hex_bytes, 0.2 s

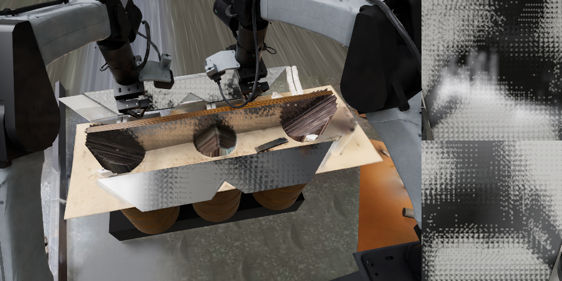R 76 485 504, -1 99 13, -22 -13 97, 98. L -197 485 458, -4 99 15, 22 16 -96, 98. Camera 532, -2 83 56, 100 2 0

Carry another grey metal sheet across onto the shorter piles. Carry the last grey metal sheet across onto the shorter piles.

7FD8127687C68188030007FC7E377984D8207F7001
